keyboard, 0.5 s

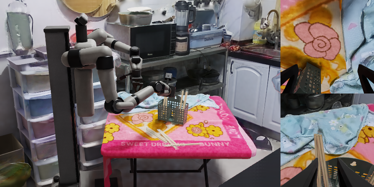R 176 687 1905, 19 42 89, 97 5 -23, 29. L -26 682 1942, -1 100 1, -16 -1 99, 89. Camera 871, 0 34 94, 100 0 0

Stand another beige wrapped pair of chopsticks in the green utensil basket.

R> a6 r3 s56 k2 q4 l2 L> x1
